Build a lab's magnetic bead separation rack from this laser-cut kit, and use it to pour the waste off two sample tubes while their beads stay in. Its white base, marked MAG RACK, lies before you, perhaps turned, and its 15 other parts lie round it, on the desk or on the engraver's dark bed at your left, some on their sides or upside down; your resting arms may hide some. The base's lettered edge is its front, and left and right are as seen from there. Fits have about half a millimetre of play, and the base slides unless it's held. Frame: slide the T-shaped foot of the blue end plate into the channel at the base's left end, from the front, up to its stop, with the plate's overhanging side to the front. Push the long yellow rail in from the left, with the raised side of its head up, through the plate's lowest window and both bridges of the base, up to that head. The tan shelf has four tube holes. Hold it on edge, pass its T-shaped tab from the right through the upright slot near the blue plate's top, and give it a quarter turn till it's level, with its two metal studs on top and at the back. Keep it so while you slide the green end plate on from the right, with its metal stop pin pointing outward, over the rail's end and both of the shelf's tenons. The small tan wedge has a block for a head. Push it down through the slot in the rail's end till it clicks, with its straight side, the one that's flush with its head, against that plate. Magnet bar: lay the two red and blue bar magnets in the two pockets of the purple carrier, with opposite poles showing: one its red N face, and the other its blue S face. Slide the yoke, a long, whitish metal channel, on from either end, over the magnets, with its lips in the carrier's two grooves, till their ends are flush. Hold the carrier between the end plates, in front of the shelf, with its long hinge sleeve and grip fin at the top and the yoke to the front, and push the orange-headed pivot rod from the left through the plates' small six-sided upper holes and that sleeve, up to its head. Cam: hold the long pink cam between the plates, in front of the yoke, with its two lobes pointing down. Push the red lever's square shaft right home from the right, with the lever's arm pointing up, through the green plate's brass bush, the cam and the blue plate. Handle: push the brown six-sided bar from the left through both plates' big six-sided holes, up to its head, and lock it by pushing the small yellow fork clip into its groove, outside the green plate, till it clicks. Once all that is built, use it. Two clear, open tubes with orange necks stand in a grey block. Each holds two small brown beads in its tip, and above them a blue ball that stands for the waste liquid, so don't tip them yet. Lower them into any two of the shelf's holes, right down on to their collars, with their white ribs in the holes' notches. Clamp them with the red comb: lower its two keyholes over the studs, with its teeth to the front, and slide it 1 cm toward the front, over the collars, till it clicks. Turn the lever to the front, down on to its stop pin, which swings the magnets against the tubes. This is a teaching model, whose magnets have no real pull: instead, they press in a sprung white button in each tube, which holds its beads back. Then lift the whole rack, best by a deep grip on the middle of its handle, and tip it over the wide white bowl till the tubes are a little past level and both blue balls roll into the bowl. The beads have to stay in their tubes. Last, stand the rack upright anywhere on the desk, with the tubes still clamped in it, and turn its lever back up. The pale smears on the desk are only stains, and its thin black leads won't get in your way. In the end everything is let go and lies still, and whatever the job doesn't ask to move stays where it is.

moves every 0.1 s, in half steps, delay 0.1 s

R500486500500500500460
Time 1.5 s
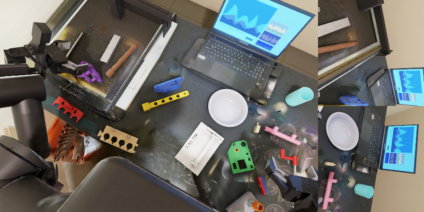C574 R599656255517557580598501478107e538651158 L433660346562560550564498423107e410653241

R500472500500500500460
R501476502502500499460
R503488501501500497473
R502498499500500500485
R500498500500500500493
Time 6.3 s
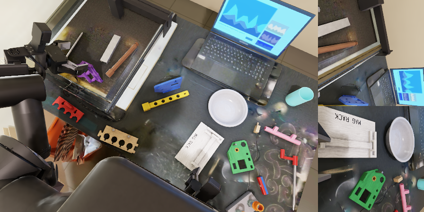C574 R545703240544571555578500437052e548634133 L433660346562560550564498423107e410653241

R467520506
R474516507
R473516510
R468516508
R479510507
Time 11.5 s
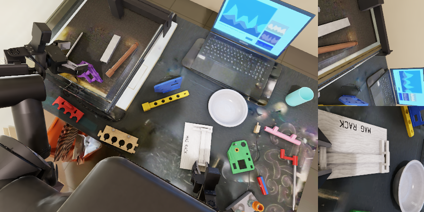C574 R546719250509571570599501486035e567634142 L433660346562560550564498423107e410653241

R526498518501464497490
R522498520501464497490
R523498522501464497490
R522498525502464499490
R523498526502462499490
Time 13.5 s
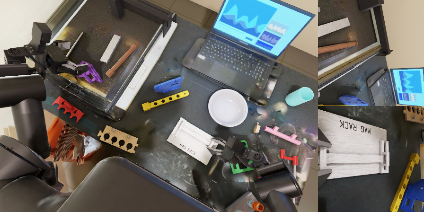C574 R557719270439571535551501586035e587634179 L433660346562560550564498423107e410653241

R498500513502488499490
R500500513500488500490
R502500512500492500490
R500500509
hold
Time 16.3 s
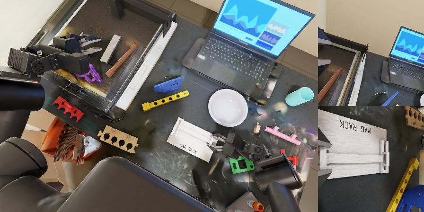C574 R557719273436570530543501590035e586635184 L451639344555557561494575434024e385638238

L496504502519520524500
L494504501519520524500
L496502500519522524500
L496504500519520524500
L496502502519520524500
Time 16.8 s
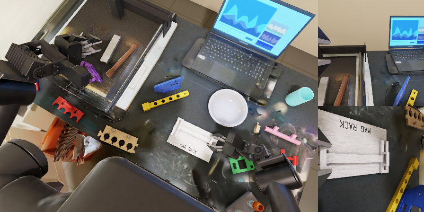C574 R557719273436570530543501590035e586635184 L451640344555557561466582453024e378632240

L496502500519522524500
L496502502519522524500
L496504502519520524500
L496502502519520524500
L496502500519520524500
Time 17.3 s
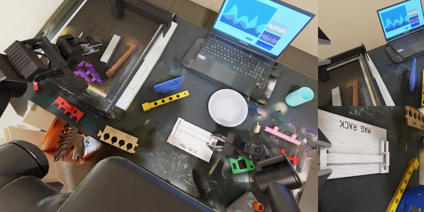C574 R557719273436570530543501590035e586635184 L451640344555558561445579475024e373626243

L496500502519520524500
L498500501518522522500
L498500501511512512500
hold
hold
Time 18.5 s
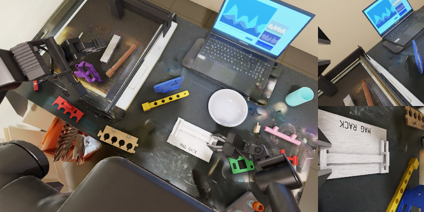C574 R557719273436570530543501590035e586635184 L454642344556556560428569503024e372623248

L568536505513524502500e533538532
L584542501513528502500e539540540
L596548494514532504500e545540546
L606552487515536508500e552540551
L614556480515540510500e558536558
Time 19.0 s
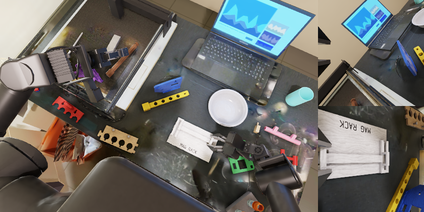C574 R557719273436570530543501590035e586635184 L471653344566553553428565525024e379631255

L619556473514544513500e562532565
L616558468516548517500e565524567
L609560467516548521500e566518569
L598560466515548524500e569510570
L583558469517546527500e566502569
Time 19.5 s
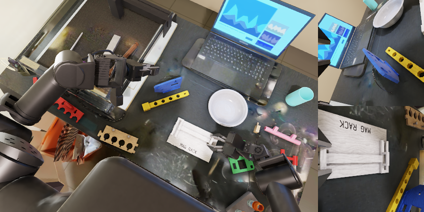C574 R557719273436570530543501590035e586635184 L500672335575560530438545564024e396638271

L567556476518544529500e564494565
L551552484517540532500e561488563
L534546496518534534500e559484559
L522538507517532532500e553480553
L509530513516526530500e545478546
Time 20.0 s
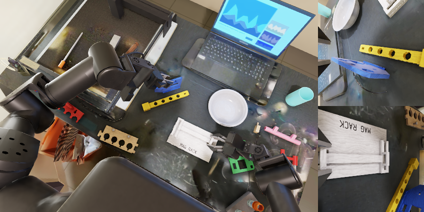C574 R557719273436570530543501590035e586635184 L512688331562577515457518588024e411637286

L500520521514520526500e539478538
L497514520512516523500e530482531
L496508518509510518500e523484522
L499502512505506509500e514490513
L499500507e506496506
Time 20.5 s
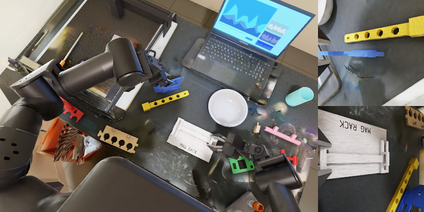C574 R557719273436570530543501590035e586635184 L512693334548586515468501595024e419633294

hold
hold
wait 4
L504506500
L509514500
L508510498
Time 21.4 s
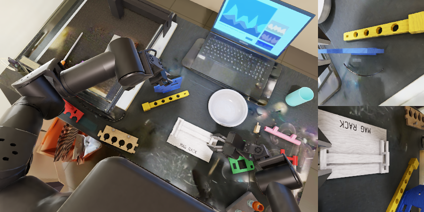C574 R557719273436570530543501590035e586635184 L512694336547587515469500595024e420632294

L507510501
L508512502
L510516502
L510514502
L510512502
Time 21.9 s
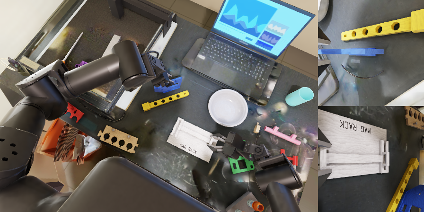C574 R557719273436570530543501590035e586635184 L514697336547587515469500595024e421633294

L507508501
L507508501
L507508501
L507508501
L507508501e504494507
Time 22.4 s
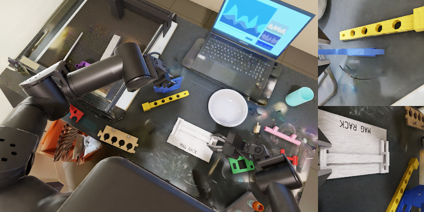C574 R557719273436570530543501590035e586635184 L515700336547587515469500595024e423633294

L505508502
L503506505
L503506505
L505506502
L507508501
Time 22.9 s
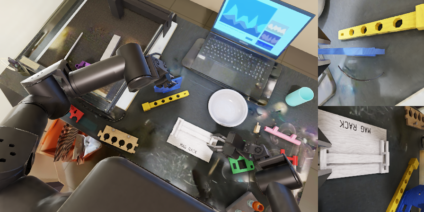C574 R557719273436570530543501590035e586635184 L516702337547587515469500595024e424633295

L507508501
L507506501
L505506502
L504504500
L502502499500498500476
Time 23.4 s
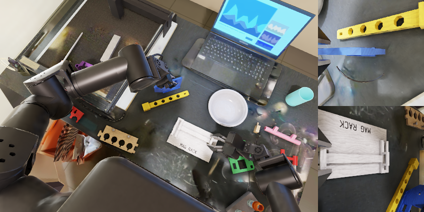C574 R557719273436570530543501590035e586635184 L517704337547587515469500595024e425633295

L503500501500498500476
L502500499500500500486
L500500500500500500493
L500500500500500500493
L500500500500500500493
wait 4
L500470500
L500440500
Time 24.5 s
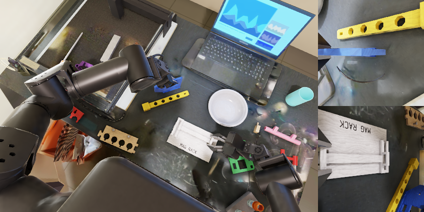C574 R557719273436570530543501590035e586635184 L518704337547587516469500595008e426633295

L503422485508488489493
L502424461513474482493
L495440435510472481493
L496442429509472479493
L496440432509470479493e482552415
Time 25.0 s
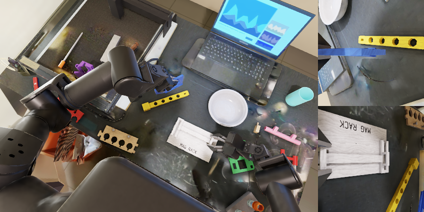C574 R557719273436570530543501590035e586635184 L517685330551580532453495588008e421641285

L496442432507472478493e484542418
L496468463505484488493
L500492482500496496493
hold
hold
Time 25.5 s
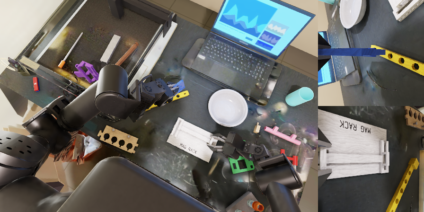C574 R557719273436570530543501590035e586635184 L517676320554572544440497580008e419649271

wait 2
L502498499e497500499
L507492492503498496493e493498499
L511486483505494493493e485496501
L513486468505492493493e477494503
L509490457503490494493e472490503
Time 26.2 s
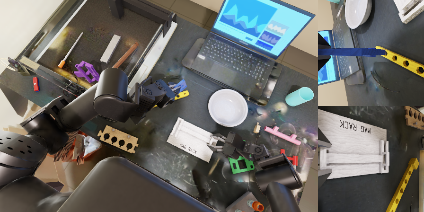C574 R557719273436570530543501590035e586635184 L518674319555570547437497578008e418648271

L502494444499486494493e468488503
L488504434494484497493e463486504
L470514427487480500493e461484503
L453524425482476505493e461484503
L440530425479476511493e462482502
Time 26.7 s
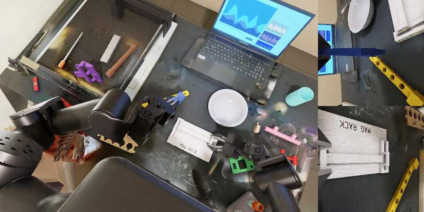C574 R557719273436570530543501590035e586635184 L516672305550569553425503567008e410645272

L431536426477476517493e465482503
L428536432478478518493e470484503
L430532437481482519493e473486501
L443524453484486517493e480488501
L466514470490492510493e489494501
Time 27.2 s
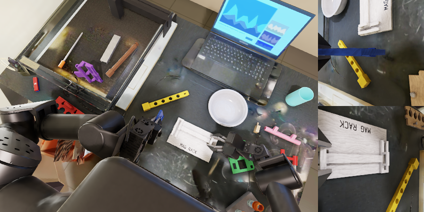C574 R557719273436570530543501590035e586635184 L498680287526584547411502546008e401641273

L486506487496498505493e496498500
L495502496
hold
hold
hold
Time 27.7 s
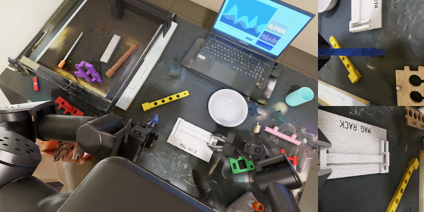C574 R557719273436570530543501590035e586635184 L495682285523587544410501545008e401641272

L508514494500498500493e509510491
L533546476e533530473
L561580445497496499493e561550454
L577590418496500500493e578556443
L576576410e575548442
L556548431498504501493e554530457
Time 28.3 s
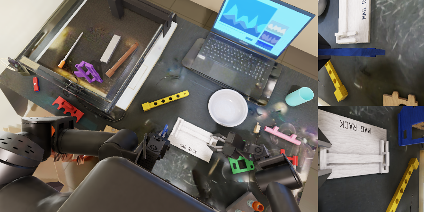C574 R557719273436570530543501590035e586635184 L505694277522586546410500543008e410648265

L527520465e525512480
L507506492
L502502499
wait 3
L503504501
L505508502497500499493
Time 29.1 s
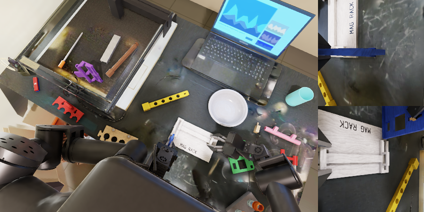C574 R557719273436570530543501590035e586635184 L512701269522587545410500544008e417652260

L506506508
L508500516
L509500518
L509500520
L509500522
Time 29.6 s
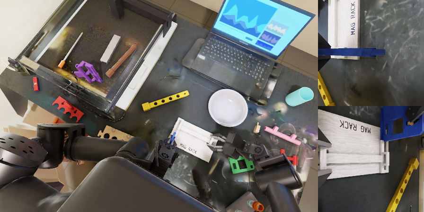C574 R557719273436570530543500590035e586635184 L513701271522587544410501545008e418652261

L510500524
L510500527
R496502497 L510500527e509502500
L509500520e508502498
L509500518
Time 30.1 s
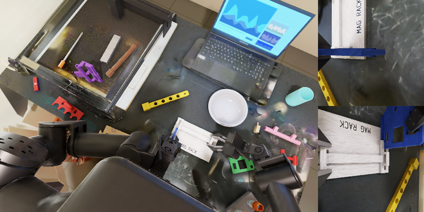C574 R557719273436570530543500590035e586635185 L516701276522587544410500545008e420652263

L509500518
L510500519
L510500519
L510500519
L510500519
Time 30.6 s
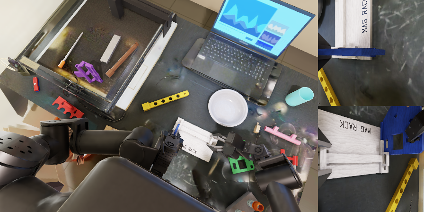C574 R557719273436570530543500590035e586635185 L517701279522587544410500544008e422652264

L509500518
L509500518
L508500516
L508500514
L507500512
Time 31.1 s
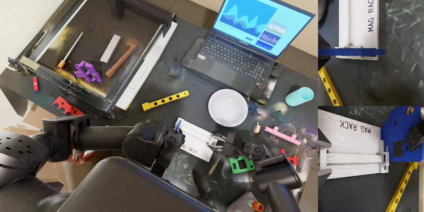C574 R557719273436570530543500590035e586635185 L519701283522587544410500544008e424652266

L507500512
L506500511
L506500511
L506500511
L506500511
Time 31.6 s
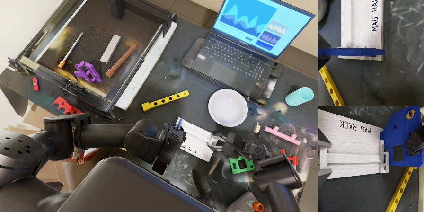C574 R557719273436570530543500590035e586635185 L520701285522587544410500544008e425651267

L506500511
L506500511
L506500511
L506500511
L506500511
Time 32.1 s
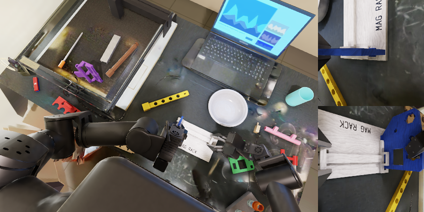C574 R557719273436570530543500590035e586635185 L521701287522587544410500544008e426651268

L506500511
L504500507
L503500505
L502500504
L502500504
L502500504
L502500504
L502500504
L502500504
L502500504
L502500504500500500517
L502500504500500500517
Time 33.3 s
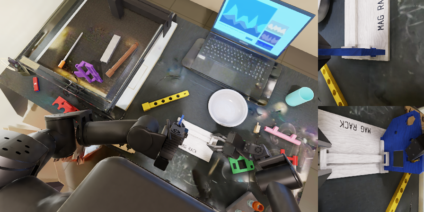C574 R557719273436570530543500590035e586635185 L522701288522587544410500545009e427651269

L502500504500500500513
hold
hold
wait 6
L494478489
L488456477
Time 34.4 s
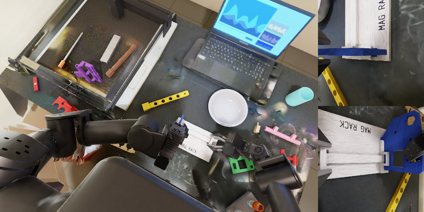C574 R557719273436570530543500590035e586635185 L522701289522587544410500544023e427651269

L487446471
L485448472
L477450494492490493525
L468452517484480488525
L462454531482474487516
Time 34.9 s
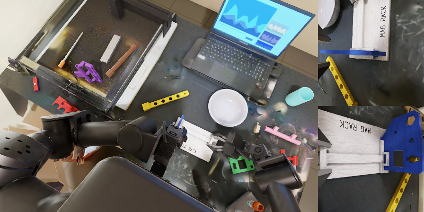C574 R557719273436570530543500590035e586635185 L518688284523588541409505541037e424651268

L461454530482474487500
L475474518491484491500
L490494507
hold
hold
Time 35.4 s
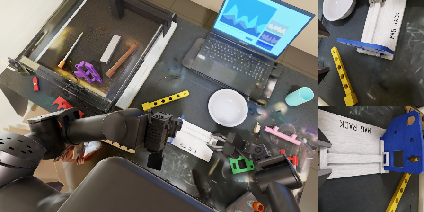C574 R557719273436570530543500590035e586635185 L513681289525590535405516527047e418650268

hold
Le500500500
L501500502495494498500e502500499
L505502502490488494500e503502496
L511504503485482490500e502504495
L512506505480476488500e502504492
L513506511476472485500e503506489
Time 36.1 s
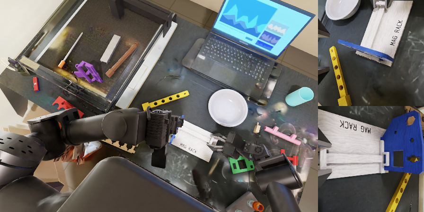C574 R557719273436570530543500590035e586635185 L514681290527591531404523515047e418650267

L515508515475466484500e504506486
L513510520474460482500e503506485
L510512524472458481500e505506484
L504516529470454482500e504506482
L501520536470448482500e506506481
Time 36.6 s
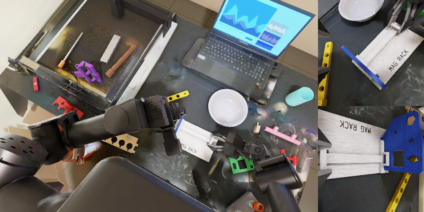C574 R557719273436570530543500590035e586635185 L518682295533592520409537480047e418651264

L494524540470446482500e505506479
L486530542469444485500e505506479
L475536543470442486500e505506479
L467540540472440490500e503506480
L456546537473440492500e503506480
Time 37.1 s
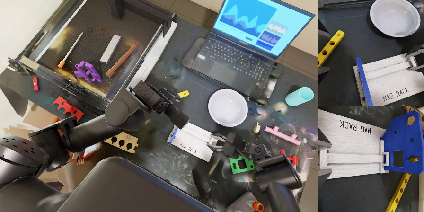C574 R557719273436570530543500590035e586635185 L514690307539591514444536426047e419653259

L452550533474442493500e502506478
L443554526474442498500e505506479
L440554519475444500500e506504481
L438554508478448501500e504504482
L437552502480452504500e502504483
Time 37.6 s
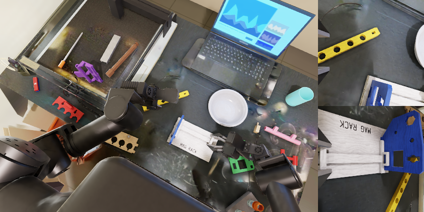C574 R557719273436570530543500590035e586635185 L500702315535593514492518402047e420654254

L440548493480456506500e503504485
L447542490482462505500e504502486
L454538486485468506500e502502487
L461530487487474505500e502502490
L473522487490482503500e501502493
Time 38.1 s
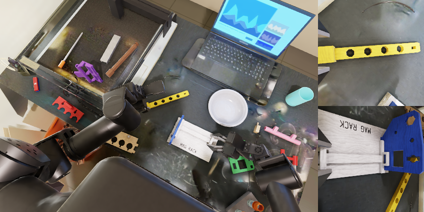C574 R557719273436570530543500590035e586635185 L486713314526596511527503404047e420655251

L485514492495490503500e500500496
L496506493e501500497
L503502496
L503500496
hold
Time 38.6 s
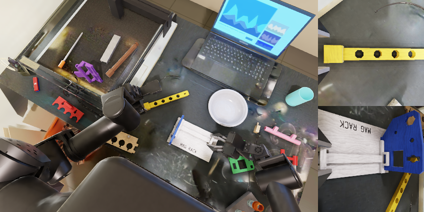C574 R557719273436570530543500590035e586635185 L483715313524597509534501406047e421655250

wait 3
L505506497
L505512497
L505514497
L504512498
L503512501
L503512501
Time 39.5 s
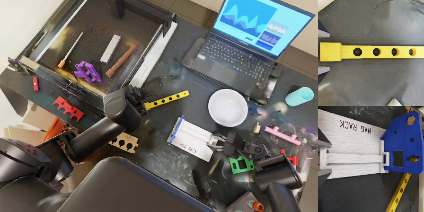C574 R557719273436570530543500590035e586635185 L484718312524597509533501406047e422655249

L503510501
L502510499
L503510501
L503510501
L503510501
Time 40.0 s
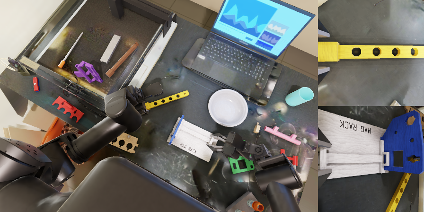C574 R557719273436570530543500590035e586635185 L484720312524597509533501406047e423655249

L501508502e495498507
L501508502e493498508
L500508504
L504510503
L504506500
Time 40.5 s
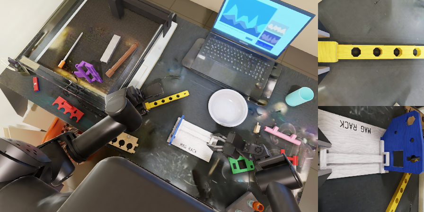C574 R557719273436570530543500590035e586635185 L484722312524597509534501406047e423655249

L503502501499500498460
L502500504499500498460
L499500503500500500465
L501500502500500500469
L501500502500500500469
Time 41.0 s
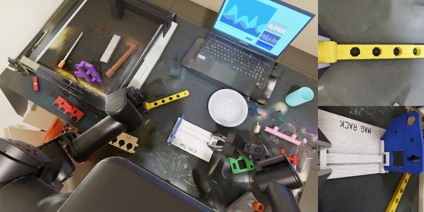C574 R557719273436570530543500590035e586635185 L485723312524597509533500406032e423655249

L501500502500500500469
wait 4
L500470500
L500440500
L484438513505512497490
L466454516507526496490
L455476513504530500490
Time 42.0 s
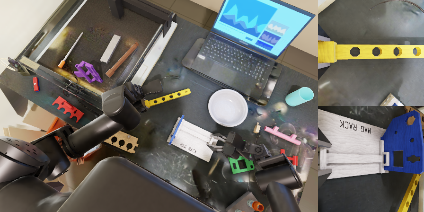C574 R557719273436570530543500590035e586635185 L485714313526596508530500405032e419654253

L461490512505532502490
L475496509504522500490
L474498507503522501490
L476498506501530502490
L475498509501522502490
